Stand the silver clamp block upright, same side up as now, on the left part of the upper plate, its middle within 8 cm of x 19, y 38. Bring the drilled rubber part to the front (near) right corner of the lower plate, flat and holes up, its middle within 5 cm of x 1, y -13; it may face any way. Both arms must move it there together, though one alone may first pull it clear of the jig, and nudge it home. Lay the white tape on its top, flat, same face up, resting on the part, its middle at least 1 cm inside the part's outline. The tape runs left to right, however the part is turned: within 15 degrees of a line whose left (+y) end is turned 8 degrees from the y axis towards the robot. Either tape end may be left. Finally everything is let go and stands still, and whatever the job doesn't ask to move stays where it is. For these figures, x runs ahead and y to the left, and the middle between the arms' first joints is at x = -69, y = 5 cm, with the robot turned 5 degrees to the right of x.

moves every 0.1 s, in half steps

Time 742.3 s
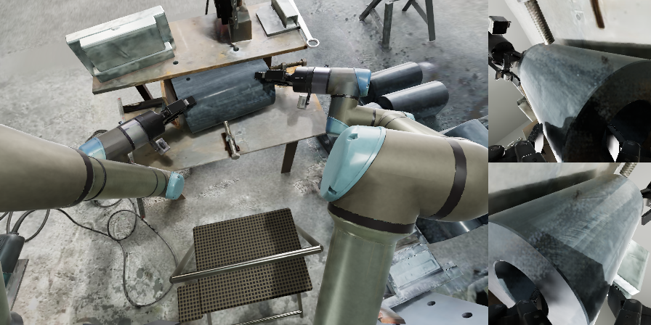C563 R502652402407519531466423446070 L450652378564525572444580523070

R497506499 L504500503
R497506499 L504500503
R496506500 L505500504
R496506500 L505500504
R494506501 L505500504
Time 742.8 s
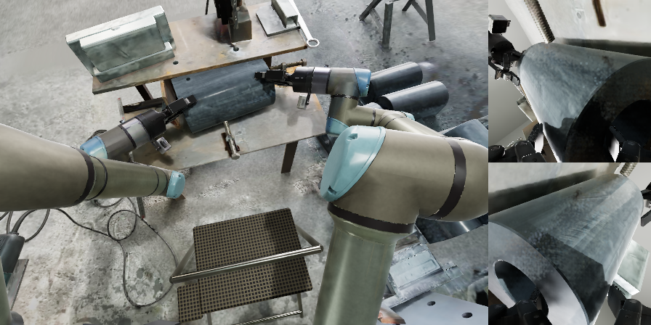C563 R502652402407519531466423446070 L451652379564525572444580523070

R494506501 L502498504
R494506501 L503498505
R496506500 L502498504
R496506502 L500498504
R496504502
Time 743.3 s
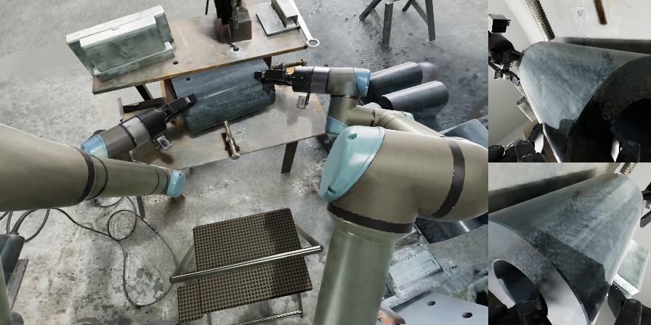C563 R502651402407519531466423446070 L451652380565525572444580523070

R496504502
R500500500
R500500500
hold
R502508495
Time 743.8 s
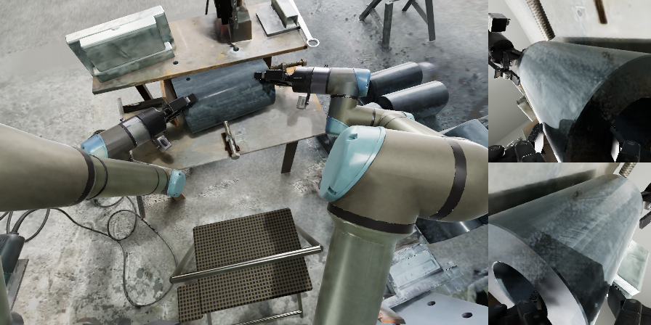C563 R502652401407519531466422447070 L451652380564525572444580523070

R500508496
R501508497
R500508500
R500508500
R500506500 L500498500
R500506500 L500496500
R500504500 L500496500
R500502500 L500494500
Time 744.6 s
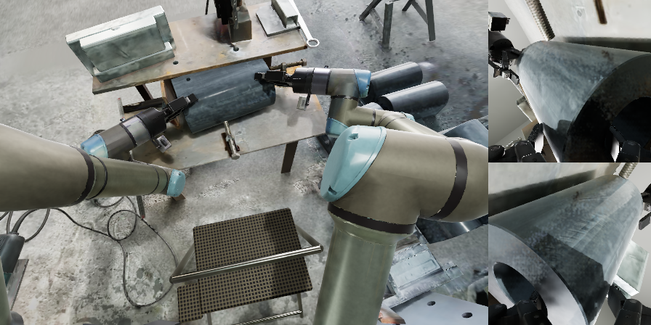C563 R502652401407519531466423446070 L451652380564525572444580523070

L500494500
R500500500 L500494500
L500496500
hold
L502498499
hold
L502498499
R500502500
hold
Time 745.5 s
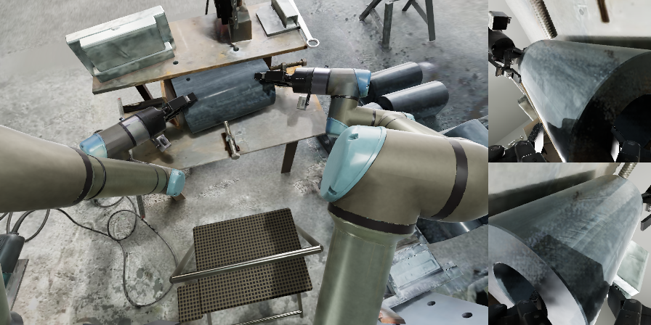C563 R502652401407519531466422447070 L451651380564525572444580523070

R498502501 L500498500
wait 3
R498502501
R499502503 L500498500
hold
R499500503
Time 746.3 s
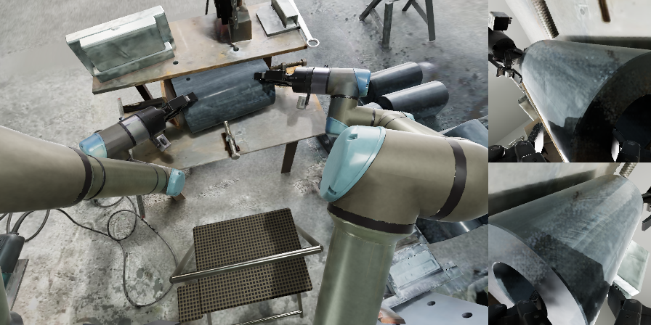C563 R502652401407519531466423447070 L451650380564525572444580523070

R501500502
R501498502 L500498500
R501496502
R501496502
R502494504 L500498500
R502494504
R501492502
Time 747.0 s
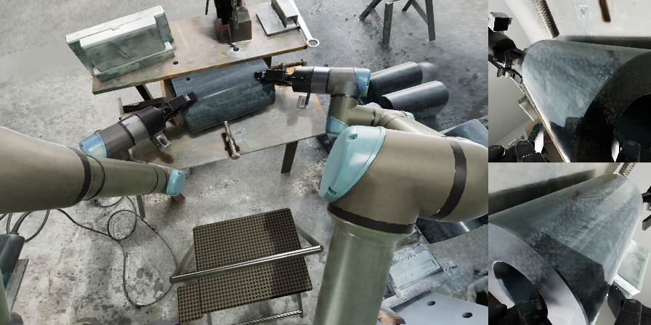C563 R502652402407519531466422447070 L451650380564525572444580523070

R501492502
R501492502
R501492502
R500492500
R500492500
R500496500
hold
